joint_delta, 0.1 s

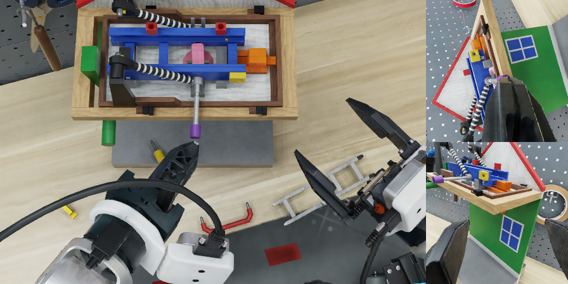R joints -5 -62 43 -29 23 -28 -28, 240 -89 248, 86 51 8, 50 -86 11, 69. L joints -19 26 5 -46 41 -21 -66, 250 48 271, 63 -67 -41, -24 33 -91, 0. Camera 116 59 791, 26 -6 -96, -24 -97 0

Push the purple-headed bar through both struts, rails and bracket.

R500500500500500500500501 L474499489526509502501500
